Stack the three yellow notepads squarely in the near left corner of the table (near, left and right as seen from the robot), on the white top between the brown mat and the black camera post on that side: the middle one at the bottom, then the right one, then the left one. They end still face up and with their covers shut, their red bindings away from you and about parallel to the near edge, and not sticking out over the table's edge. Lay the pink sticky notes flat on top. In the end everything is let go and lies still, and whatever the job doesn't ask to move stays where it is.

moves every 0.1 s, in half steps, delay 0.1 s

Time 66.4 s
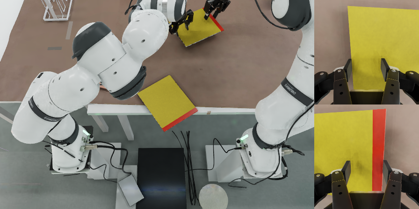C564 R564716475471595488586532540055e604604375 L529718455523597512587474542056e468623341

R416476366492530508500 L476462451505534480500
R418480365494530506500 L482466449503534480500
R418482365494530506500 L488468446503534482500
R420484367496530504500 L492472444503534484500
R420486367496530504500 L495472442503534484500
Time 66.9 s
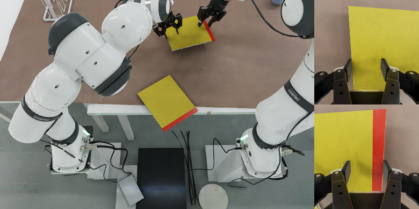C564 R555715460466594493591534522055e604597362 L517716448528596507592471525056e459612337

R422486369496530504500 L499474440503536486500
R422484369498530504500 L501472438501536486500
R424484371498528504500 L507472436501538486500
R424482373498528504500 L511472433501538486500e426450497
R427482375500528504500 L515472429501538486500e426452499
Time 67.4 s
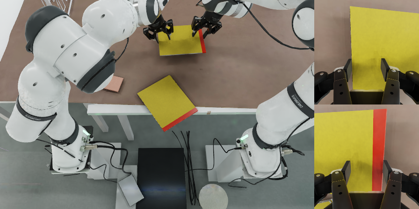C564 R547715443466594499594534503055e604592349 L507715440530595502595470508056e450605335

R429480379500528504500 L519474427499538486500
R431480381502528504500 L523476423499538486500
R433478383502528504500 L527478423497538486500
R435476385502528504500 L531480421497538486500
R437474389504528504500 L532484417495538484500
